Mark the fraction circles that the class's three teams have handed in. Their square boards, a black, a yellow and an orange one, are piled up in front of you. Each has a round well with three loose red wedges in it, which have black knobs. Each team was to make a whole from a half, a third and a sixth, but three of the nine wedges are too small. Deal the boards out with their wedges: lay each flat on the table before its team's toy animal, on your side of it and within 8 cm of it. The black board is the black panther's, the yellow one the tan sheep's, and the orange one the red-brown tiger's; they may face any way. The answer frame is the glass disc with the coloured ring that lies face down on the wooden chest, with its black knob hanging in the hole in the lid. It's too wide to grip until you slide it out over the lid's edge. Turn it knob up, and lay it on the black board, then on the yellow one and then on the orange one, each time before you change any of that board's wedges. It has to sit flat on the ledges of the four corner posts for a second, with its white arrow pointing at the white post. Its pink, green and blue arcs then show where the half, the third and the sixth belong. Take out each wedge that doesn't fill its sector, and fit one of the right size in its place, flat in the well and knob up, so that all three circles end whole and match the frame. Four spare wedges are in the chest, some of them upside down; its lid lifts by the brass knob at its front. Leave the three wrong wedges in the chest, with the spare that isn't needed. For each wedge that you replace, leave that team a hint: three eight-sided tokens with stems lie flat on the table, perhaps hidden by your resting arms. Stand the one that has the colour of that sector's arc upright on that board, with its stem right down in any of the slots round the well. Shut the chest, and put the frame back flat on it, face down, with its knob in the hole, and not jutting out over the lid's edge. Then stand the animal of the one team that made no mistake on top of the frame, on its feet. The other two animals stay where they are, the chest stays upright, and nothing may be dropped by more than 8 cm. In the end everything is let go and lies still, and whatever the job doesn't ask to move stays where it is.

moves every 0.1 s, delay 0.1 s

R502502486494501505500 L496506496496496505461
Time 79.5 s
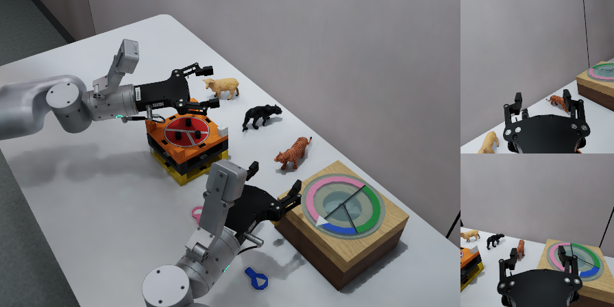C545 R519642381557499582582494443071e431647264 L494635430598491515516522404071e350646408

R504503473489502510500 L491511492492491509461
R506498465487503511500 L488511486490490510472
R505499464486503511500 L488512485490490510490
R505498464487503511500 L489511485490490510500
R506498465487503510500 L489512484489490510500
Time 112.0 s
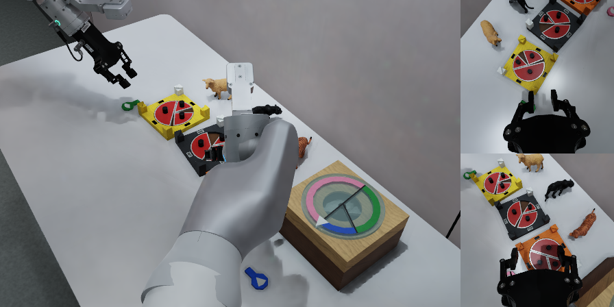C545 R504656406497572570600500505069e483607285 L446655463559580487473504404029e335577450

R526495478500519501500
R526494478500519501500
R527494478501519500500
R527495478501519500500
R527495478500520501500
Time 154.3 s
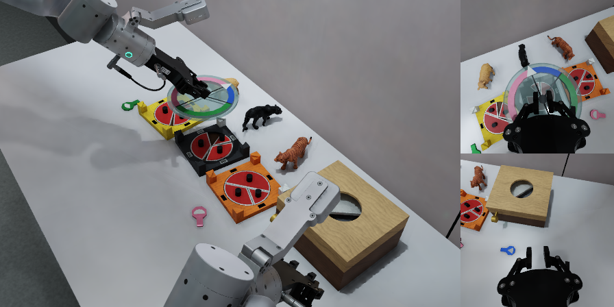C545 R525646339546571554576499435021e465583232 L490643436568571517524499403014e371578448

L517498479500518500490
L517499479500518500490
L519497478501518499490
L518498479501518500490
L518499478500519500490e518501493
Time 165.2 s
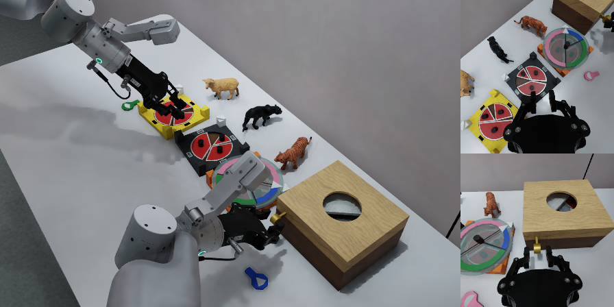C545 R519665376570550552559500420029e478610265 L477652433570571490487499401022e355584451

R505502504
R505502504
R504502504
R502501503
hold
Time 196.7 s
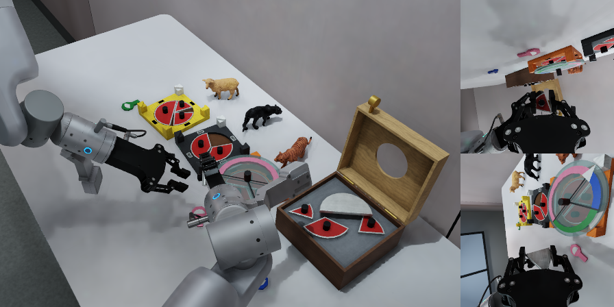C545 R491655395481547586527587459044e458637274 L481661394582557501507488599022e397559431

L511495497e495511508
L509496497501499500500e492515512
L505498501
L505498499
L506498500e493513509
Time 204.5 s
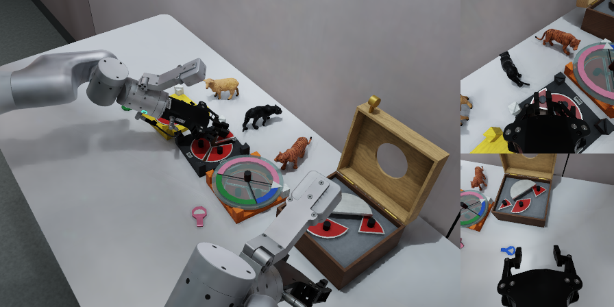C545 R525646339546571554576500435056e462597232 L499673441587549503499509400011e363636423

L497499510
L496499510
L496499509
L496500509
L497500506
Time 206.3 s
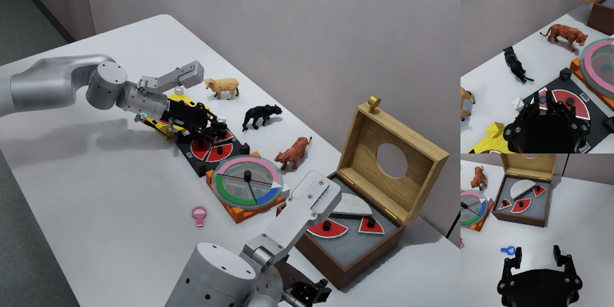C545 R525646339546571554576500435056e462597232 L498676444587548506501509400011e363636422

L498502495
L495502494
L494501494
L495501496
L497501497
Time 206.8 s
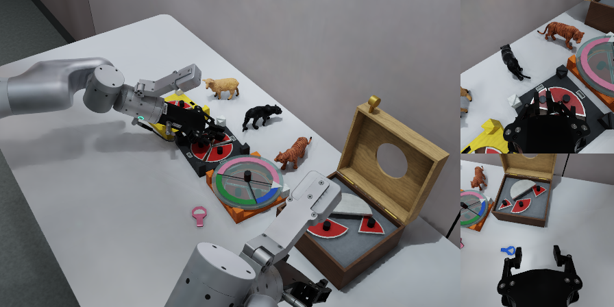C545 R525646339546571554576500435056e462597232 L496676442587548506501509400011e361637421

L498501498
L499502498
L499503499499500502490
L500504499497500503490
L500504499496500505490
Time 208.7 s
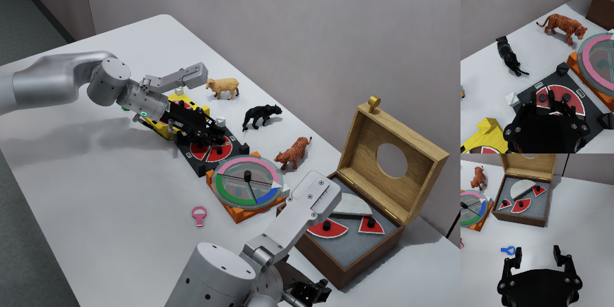C545 R525646339546571554576500435056e462597232 L496678442583555502501502400021e364636422

L501498499
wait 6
L501492501
L502485501
L493481509500499501500
L482482516500499504500
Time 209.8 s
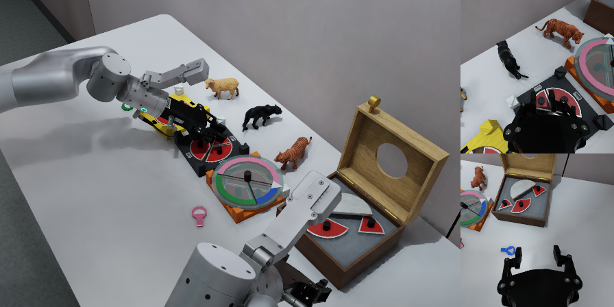C545 R525646339546571554576500435056e462597232 L496675442583556502501502400022e364635423

L474488524499499506500
L472494526499499506500
L477497523500498505500
L480498519500499505500
L482499516499499505500
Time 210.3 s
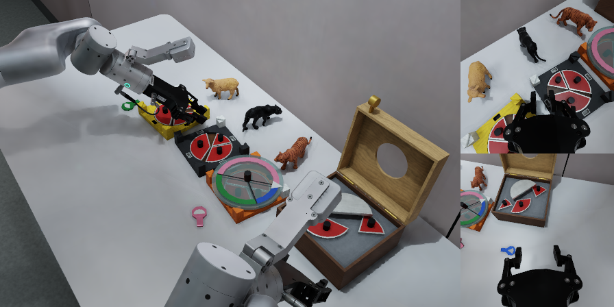C545 R525646339546571554576500435056e462597232 L485671452577564502502501400022e358631429

L483499517500499504500
L486498513500499503500
L491499508
L494498507499500501500
L493499506
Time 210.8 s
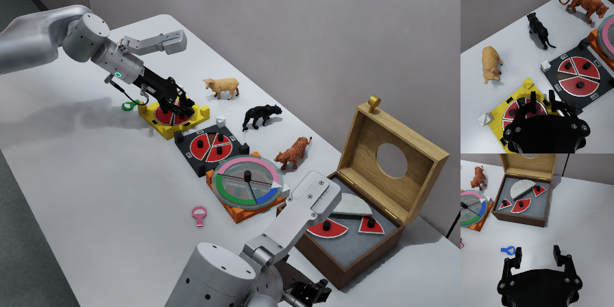C545 R525646339546571554576500435056e462597232 L479671457573568503503501400022e355629432

L492500509500499502500
L493501507
L494500506499500502500
L494500506
L494500507
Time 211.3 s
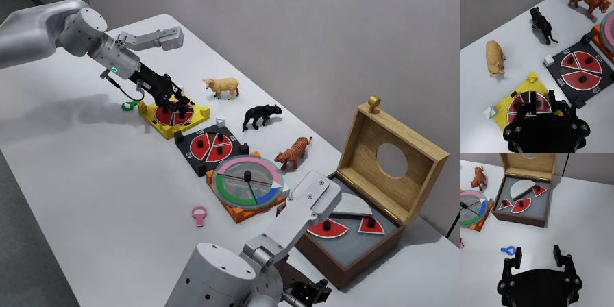C545 R525646339546571554576500435056e462597232 L476670460571570502503500400022e354627433

L496501504
L497501502
L498501500
hold
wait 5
L500506501500499501500
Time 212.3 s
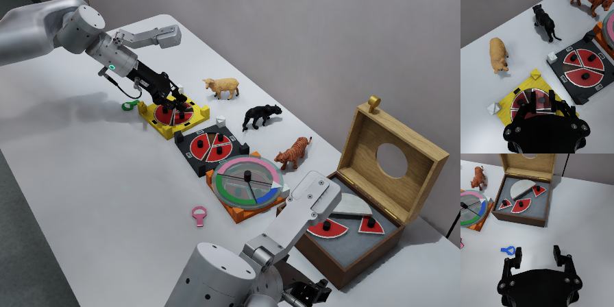C545 R525646339546571554576500435056e462597232 L474670461571570502503500400022e353627434

L500511502
L499513502500498501500
L499512501
L500508500
L500507501
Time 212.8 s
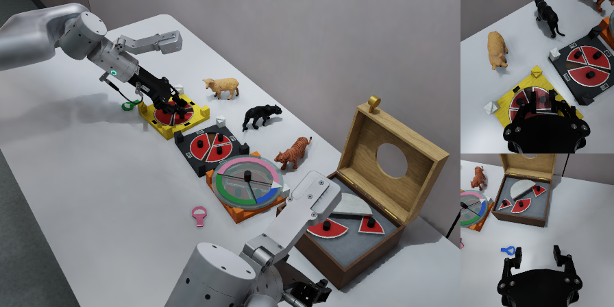C545 R525646339546571554576500435056e462597232 L474674462570571503505499400022e353628433

L500508501
L499510500
L499509499
L499506499
L500503500
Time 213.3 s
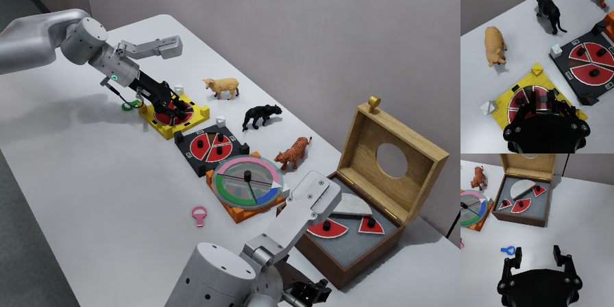C545 R525646339546571554576500435056e462597232 L474677462570571503505499400022e353628432

L500502501
hold
L500501500501499500478
L501501500501499500478
L501501499500500500487
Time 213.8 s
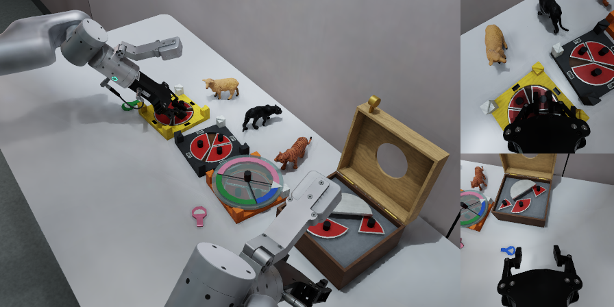C545 R525646339546571554576500435056e462597232 L474678462570571504506500400012e353628432

L500501500500500500489
L500501500500500500490
L500501500500500500489
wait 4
L500498500
L500495501
L501490501
L502486501
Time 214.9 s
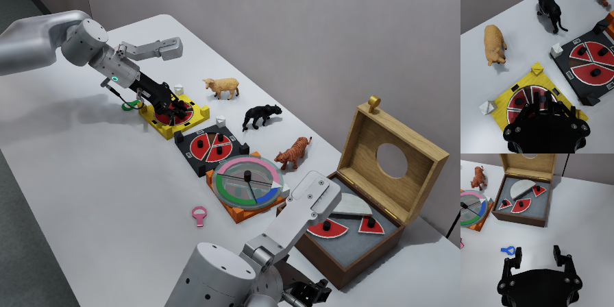C545 R525646339546571554576500435056e462597232 L474678462570571504506500400012e353629432

L504473490
L505464479
L509471469
L510485464
L510493460
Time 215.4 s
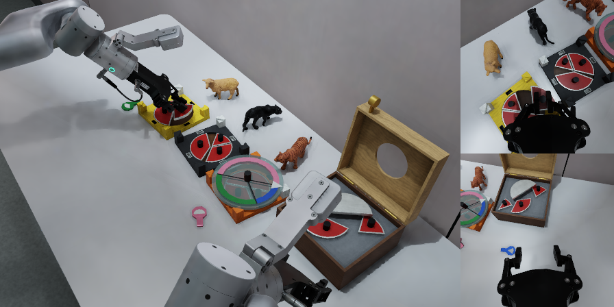C545 R525646339546571554576500435056e462597232 L476668454570572505507501400012e354629431

L507494472
L507495473e503504495
L508496470e505505494
L510497461
L507497471
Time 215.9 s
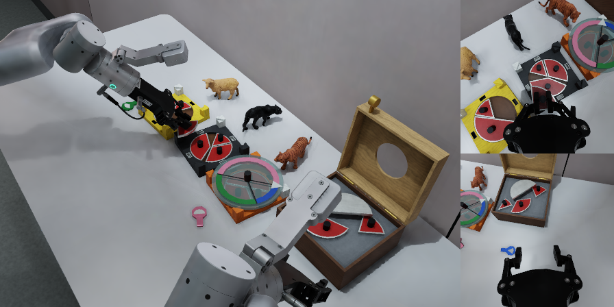C545 R525646339546571554576500435056e462597232 L479667439570571505507501400012e356634426

L507497471
L508497469
L510496460e510508487
L507497472e505503495
L506497473500502499490
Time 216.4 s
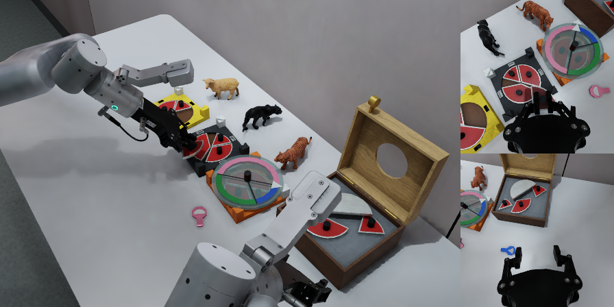C545 R525646339546571554576500435056e462597232 L482667423570572504507500400012e360639419

L509495470
L510496460
L507497472
L506497472e508502493
L507497470e510502491
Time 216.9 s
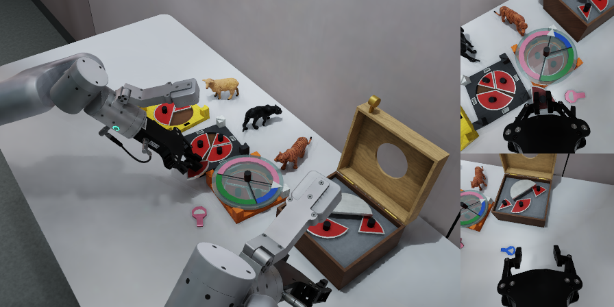C545 R525646339546571554576500435056e462597232 L486667410570571504506500400012e365642412

L510495461
L508494473
L507497472
L507498470e511501490
L508499460e513500489
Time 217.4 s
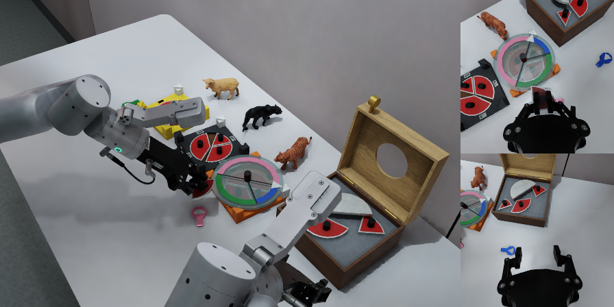C545 R525646339546571554576500435056e462597232 L489667396570571504506500400012e369644406

L507497475
L507502475500502499490
L508507474
L507510470
L505507477e509496503
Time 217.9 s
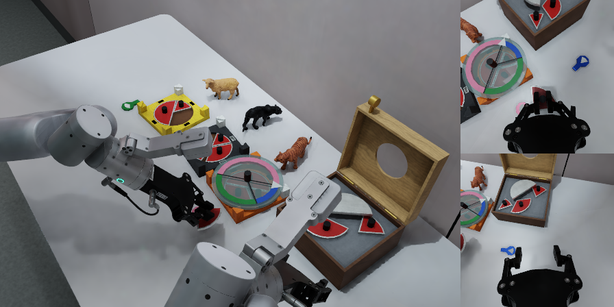C545 R525646339546571554576500435056e462597232 L492669381571571503504501400012e373645401

L503510487e506493513
L503511498
L501512500
L501510498
L501508499e503495509
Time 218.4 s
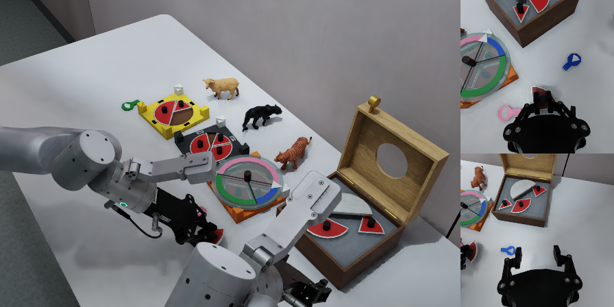C545 R525646339546571554576500435056e462597232 L494675375571571503504500400012e375643403

L501507499e503494511
L501503502
L501502502
L500503502
L501503502
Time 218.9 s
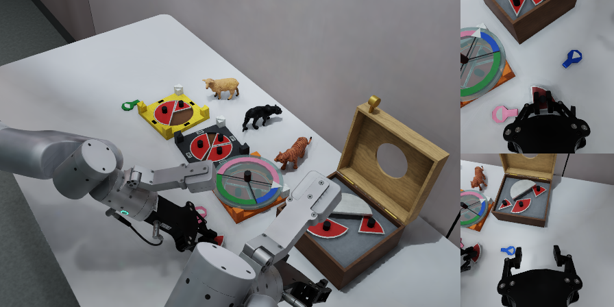C545 R525646339546571554576500435056e462597232 L493678374570571503504500400012e376642405

L501503501
Le502496506
Le503496506
L500501502500500501514
L500501502500500501513
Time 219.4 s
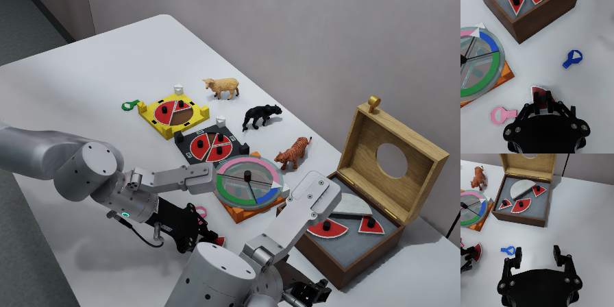C545 R525646339546571554576500435056e462597232 L494679374571570503504500400012e376641407

L500500502500500500511
L501498501
L501498500
hold
hold
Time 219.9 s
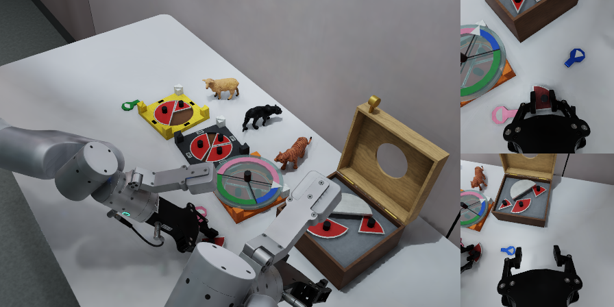C545 R525646339546571554576500435056e462598232 L494680375570571503504500400023e376641407

hold
hold
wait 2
R505504512500501500467 L501492500
R511508523500502500467 L502485500
R513510533501503501477 L496479511500499500500
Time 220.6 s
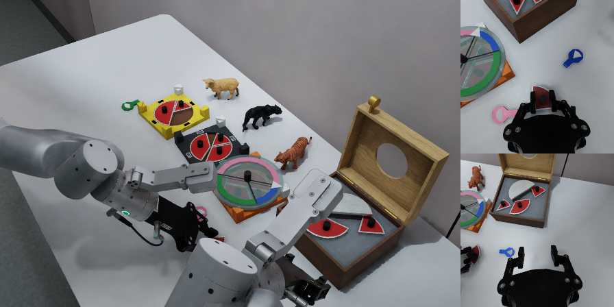C545 R527647342547571553575499434038e463602235 L494678375570571503504500400023e376641407

R516510533501504500494 L488478520500498500500
R513508530501503500500 L486482524500497499500
R512508527501503500500 L484488526500497500500e485496519
R513508527500503500500 L481491530500496501500e483493523
R512510528500503501500 L482489536501496500500
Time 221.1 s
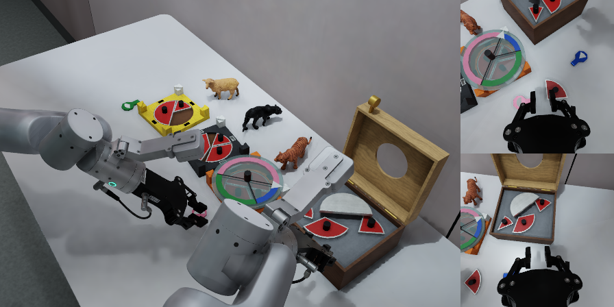C545 R533652356550571550571499430024e468616251 L488669383570571504507499400023e372640412

R509506520e509502520 L488492525
R509506519500502500500e509500518 L486494524501497500500
R512507522500503499500 L482493526500497500500
R511509527500503500500 L480491534500496500500e478488524
R508506519 L485495525e485487522
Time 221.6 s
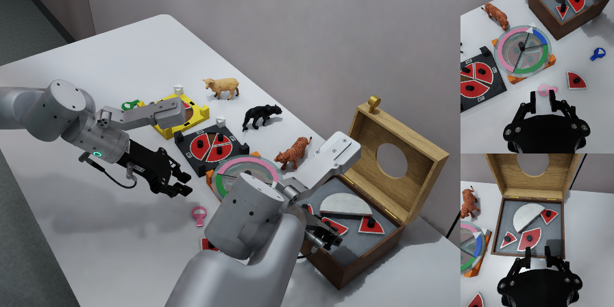C545 R539656367552571548568500427024e472620263 L480664396570571508512499401023e364638420

R507504515 L486493527502497500500
R508505515500502500500 L484492528501497500500
R507506519 L481491534501496500500
R505504514 L485495524e484486517
R503501506 L485494524500498501500e483483518
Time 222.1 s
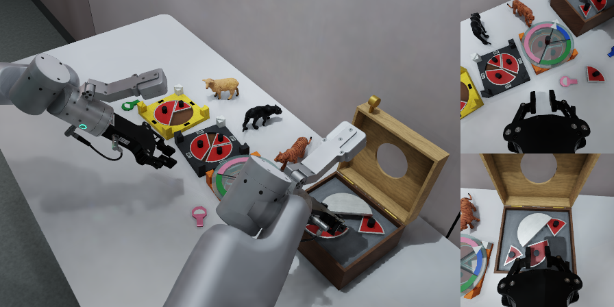C545 R542659375553571546566500425024e474622273 L473660409570570512517500401023e355632428

R501500502 L483491529501497501500
L481489536501496500500
L486494525
R499499502e503495499 L485495525501497500500
Re503495498 L483493525500497500500
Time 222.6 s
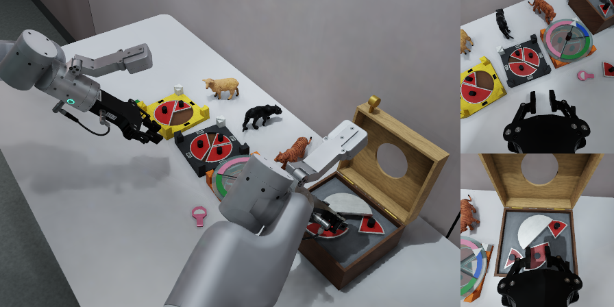C545 R543659376553571547566500425024e474621274 L465656422569571514521500402023e346625435

R502499498 L483493528501497500500e479479513
R501500499 L486494524501497500500e483480511
L491496515
L493496512
L493496511500499500500
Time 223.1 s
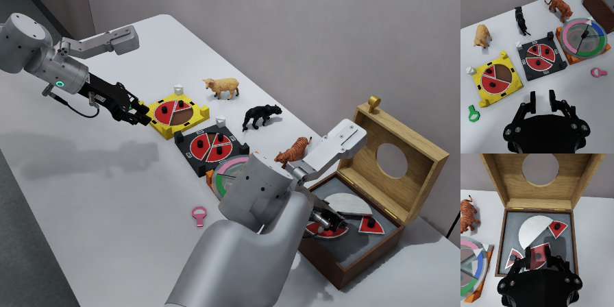C545 R543659376553571546566500425024e475620274 L459653431569571517524500403023e338618439

L493497513
L494498510
L495499509500499501500
L495499508
L495499508500498500500
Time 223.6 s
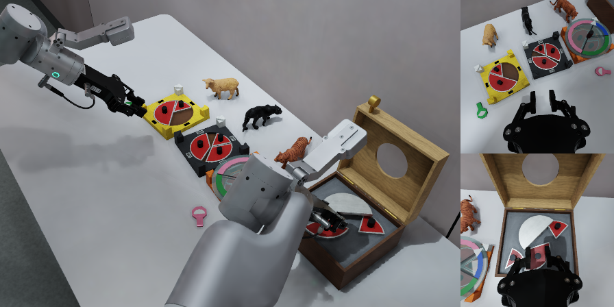C545 R543659376553571546566500425024e475620273 L457652435568571518525500403023e335615440

L495498509
L496500506
L498500504
L499501502
L499501502
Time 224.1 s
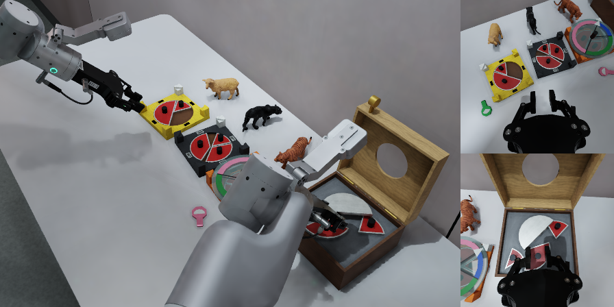C545 R543659376553571546566500425024e475620273 L456651438568571519526500404023e333614440

L499501502
L499501502
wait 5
R500506500
R500510500
R499513499
R499512500
R499508500
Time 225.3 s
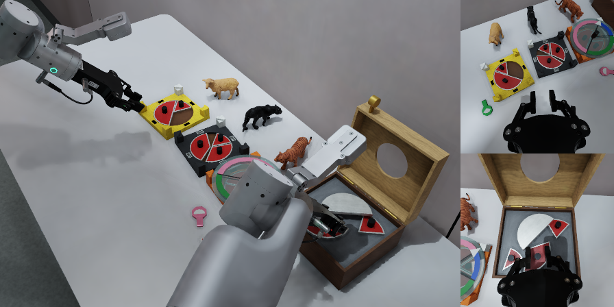C545 R543662376553571547566500425024e474621273 L455651438568571519527500404023e333614440

R499507501
R498508502
R498510501
R498509501
R498505501
